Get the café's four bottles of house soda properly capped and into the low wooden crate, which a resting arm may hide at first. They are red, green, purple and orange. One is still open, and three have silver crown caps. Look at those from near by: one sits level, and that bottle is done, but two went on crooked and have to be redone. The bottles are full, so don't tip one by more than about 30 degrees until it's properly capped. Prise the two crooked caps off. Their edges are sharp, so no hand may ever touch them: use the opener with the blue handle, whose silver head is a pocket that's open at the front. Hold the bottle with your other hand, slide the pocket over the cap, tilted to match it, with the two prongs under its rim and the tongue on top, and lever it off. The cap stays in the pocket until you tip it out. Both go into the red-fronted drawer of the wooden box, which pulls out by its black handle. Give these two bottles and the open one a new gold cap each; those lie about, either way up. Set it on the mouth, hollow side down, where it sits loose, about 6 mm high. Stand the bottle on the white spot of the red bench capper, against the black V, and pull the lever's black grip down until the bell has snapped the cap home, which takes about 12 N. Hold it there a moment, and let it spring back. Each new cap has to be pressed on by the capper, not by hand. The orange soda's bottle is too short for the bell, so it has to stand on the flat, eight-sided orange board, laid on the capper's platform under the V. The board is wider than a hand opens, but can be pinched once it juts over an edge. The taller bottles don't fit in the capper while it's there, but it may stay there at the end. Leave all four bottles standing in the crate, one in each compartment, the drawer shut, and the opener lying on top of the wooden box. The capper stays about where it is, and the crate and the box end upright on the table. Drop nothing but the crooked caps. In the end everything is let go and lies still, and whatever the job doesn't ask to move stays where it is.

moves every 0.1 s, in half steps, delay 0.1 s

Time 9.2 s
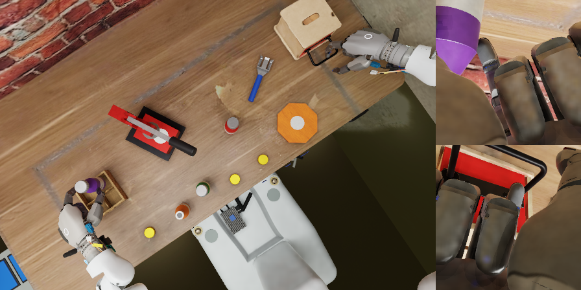C586 R595729331478597490536499407038e652659233 L409722231507583556401500513037e460677101

R511508512503498495500
R508506510
R508506510502498497500
R508508510503498495500
R507506512
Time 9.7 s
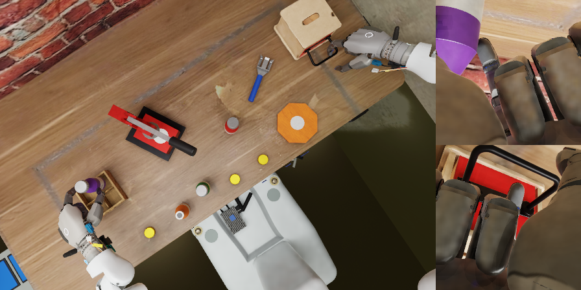C586 R598732334483598492538499407038e649660236 L409722231507583556401500513037e460677101

R503504507
hold
hold
hold
hold
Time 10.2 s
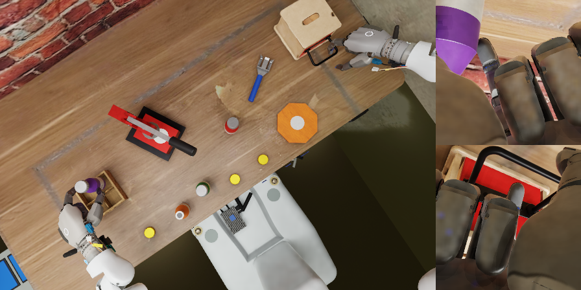C586 R599732335484598493538500407038e648660237 L409722231507583556401500513037e460677101

L501506498
L502512497
L500512496
L500516496
L502518497499500502490
L502518497
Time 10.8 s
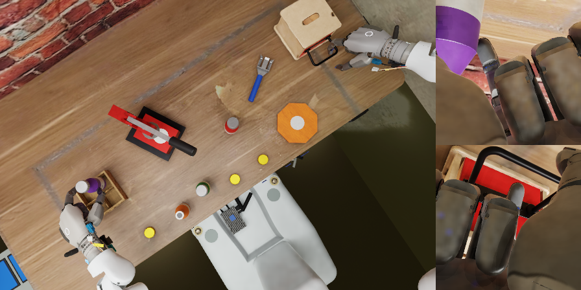C586 R599732335483598493538500407038e648660237 L409723231507582556401499513037e461677101

L503516499
L501512503
L501510506
L500508507
L501512503
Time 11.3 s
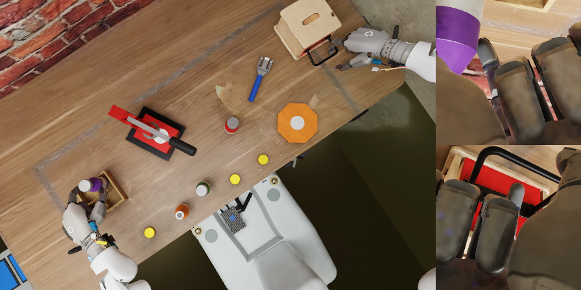C586 R599732335484598493538500407038e648660237 L409726231507583556401499513037e461678102

L500514500
L500510500
L501512498
L500512500
L499510497
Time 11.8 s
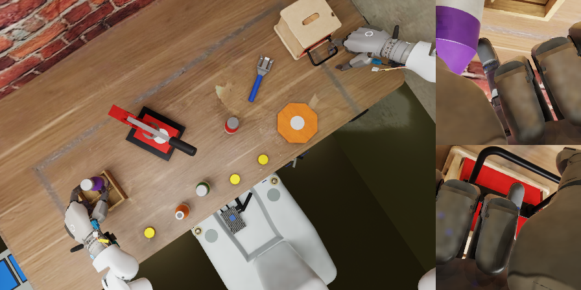C586 R599732335484598493538500407038e648660237 L409729232507583556401499513037e462680103

L499512497
L499512497
L499512497
L501514498
L501516498
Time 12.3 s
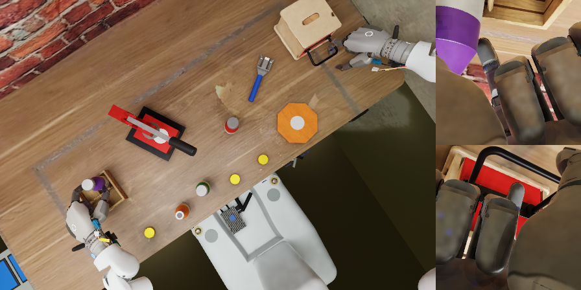C586 R599732335484598493538500407038e648660237 L409731232506583556401499513037e462680103

L501512498
L499506497
L498506499
L500508500
L501508498
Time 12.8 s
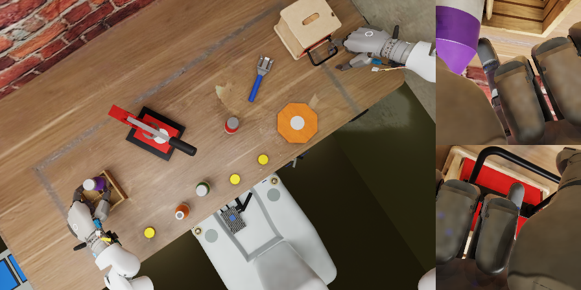C586 R599732335484598493538500407038e648660237 L409733232506583556401499513037e463681103

L501508498
L501510498
L502510497
L500500500
L500500500500500500490
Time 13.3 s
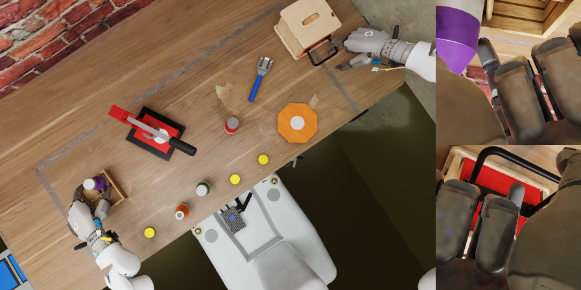C586 R599732335484598493538500407038e648660237 L409733232506582556401499513037e463681104

hold
hold
L501504498
L501504498
hold
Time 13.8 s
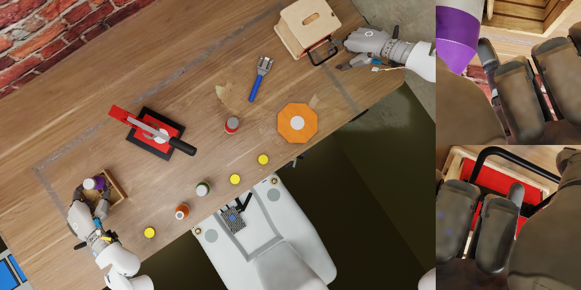C586 R599732335484598493538500407038e648660237 L409733232506582556401498513037e463681104

hold
hold
L501500498500500500525
L501500498500500500525
L501500498500500500519
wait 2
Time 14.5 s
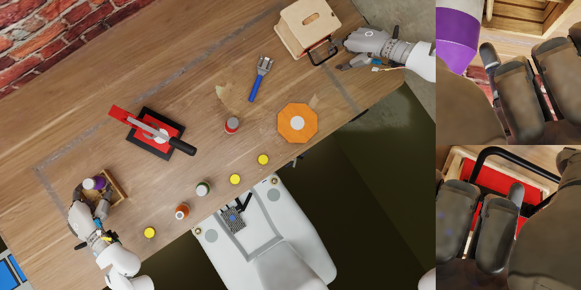C586 R599732335484598493538500407038e648660237 L409734232506582556401498513055e463681103

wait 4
L496490473
L492478450
L491456437
L495438437
L523448450504508498500
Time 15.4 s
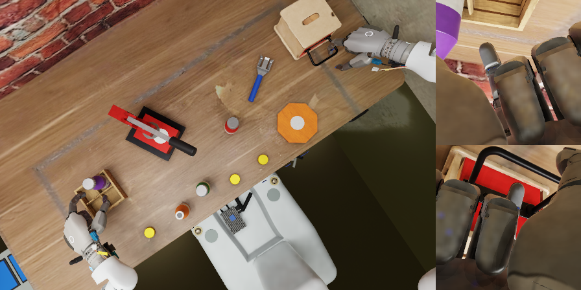C586 R599732335484598493538500407038e648660237 L408728223507582556401499513055e463676094

L549468460508516495500
L558486466508518495500
L559492467508518495506
L564494470508518495506
L566496471508518495500
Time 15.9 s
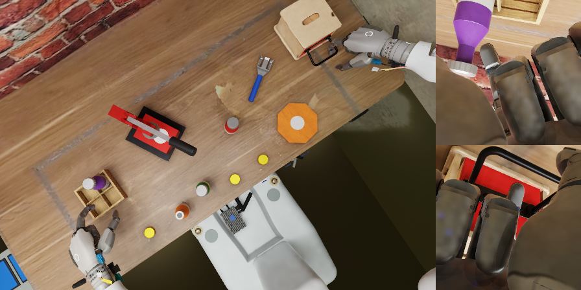C586 R599732335484598493538500407038e648660237 L421721214517578560404501527059e467667080

L566496471508520495500
L566496471509522494500
L564498470507520493500
L561500468506520494500
L563500469508520495500
